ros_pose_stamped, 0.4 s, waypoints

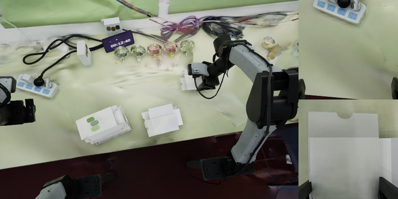R 366 -260 37, -6 43 -90, 99 -8 -10, 68. L 270 393 251, 41 19 -89, 1 -98 -20, 94. Camera 62 3 809, 31 -4 -95, -14 -99 0
right_pose: {position: {x: 0.3660, y: -0.2597, z: 0.0374}, orientation: {x: -0.724, y: -0.652, z: -0.128, w: 0.185}}
right_gripper: {position: 0.0675}
left_pose: {position: {x: 0.2695, y: 0.3929, z: 0.2510}, orientation: {x: -0.972, y: 0.018, z: -0.209, w: 0.101}}
left_gripper: {position: 0.0941}

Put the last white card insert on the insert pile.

right_pose: {position: {x: 0.3080, y: -0.1121, z: 0.1069}, orientation: {x: -0.745, y: -0.628, z: -0.132, w: 0.181}}
right_gripper: {position: 0.0654}
left_pose: {position: {x: 0.2696, y: 0.3927, z: 0.2511}, orientation: {x: -0.972, y: 0.018, z: -0.209, w: 0.101}}
left_gripper: {position: 0.0949}
